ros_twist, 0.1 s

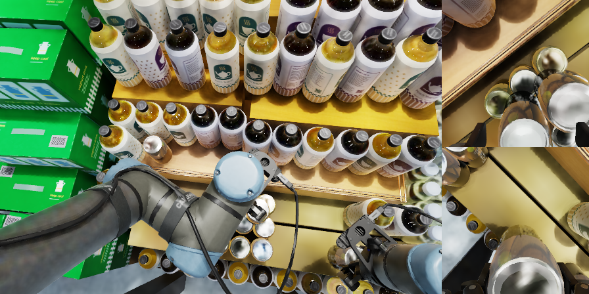R 271 -303 254, 0 0 -100, 71 -70 0, 64. L 378 -17 268, 3 -2 -100, -60 -80 0, 87. Camera 288 -30 950, 31 12 -94, 14 -99 -8

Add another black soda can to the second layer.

right_twist: {linear: {x: -0.003, y: 0.267, z: 0.016}, angular: {x: 0.00, y: 0.00, z: 0.00}}
right_gripper: {position: 0.023}
left_twist: {linear: {x: 0.092, y: 0.207, z: 0.004}, angular: {x: -0.10, y: -0.22, z: 0.98}}
left_gripper: {position: 0.088}
